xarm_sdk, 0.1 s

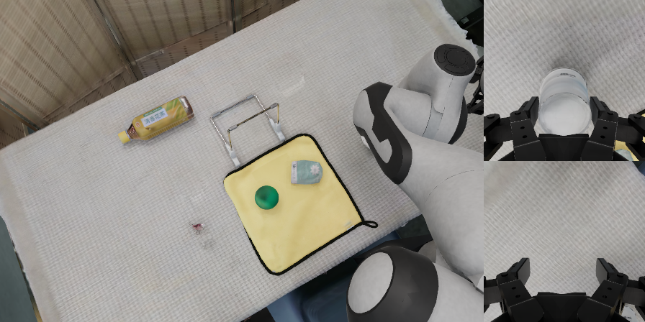R 343 -474 156, 0 0 -100, -75 67 0, 72. L 366 -268 114, -1 0 -100, -85 53 1, 55. Camera 233 195 1018, 23 -12 -97, -44 -90 0
right.set_servo_cartesian([343.2, -473.8, 155.8, 179.8, 0.0, -131.7])
right.set_gripper_position(722)
left.set_servo_cartesian([366.0, -268.4, 113.6, 179.5, -0.5, -121.9])
left.set_gripper_position(548)

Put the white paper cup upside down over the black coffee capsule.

right.set_servo_cartesian([343.2, -473.7, 155.9, 179.8, 0.0, -131.7])
left.set_servo_cartesian([368.5, -269.7, 92.0, 179.6, -0.3, -122.0])
left.set_gripper_position(549)
